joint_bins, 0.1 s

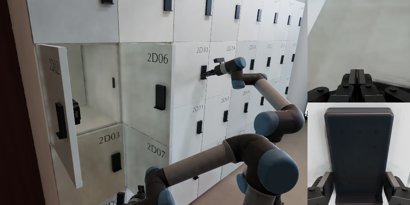R joints -212 -101 80 -131 -61 -14, 575 -307 628, 92 0 -40, 0 -100 0, 52. L joints -126 -95 118 -89 -152 26, 286 497 203, 60 -67 -43, 29 -32 90, 1. Camera -333 959 888, 73 -62 -30, -65 -76 0

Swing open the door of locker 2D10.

128 128 128 128 128 128 138 128 128 128 128 128 128 0
